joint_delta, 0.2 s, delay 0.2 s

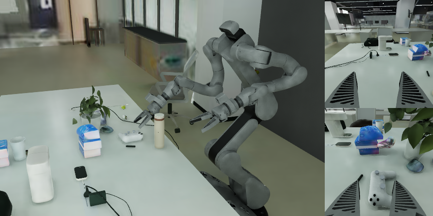R joints -70 -2 1 -135 2 -66 1, 517 -230 116, 76 3 -65, 3 -100 -1, 93. L joints 128 -3 -9 -163 -5 18 -6, 334 266 274, 92 0 -39, 0 -100 -1, 119. Camera 1026 1622 924, -32 -88 -34, -94 34 0

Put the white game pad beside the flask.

R521504494527494498492499
